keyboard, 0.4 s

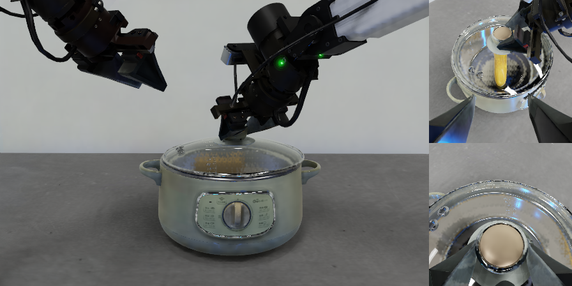R 36 154 691, -41 68 61, 83 0 56, 46. L -91 59 572, 53 65 55, 72 -1 -69, 51. Camera 334, 0 24 97, 100 0 0

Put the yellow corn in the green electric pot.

R> r1 i1 z18
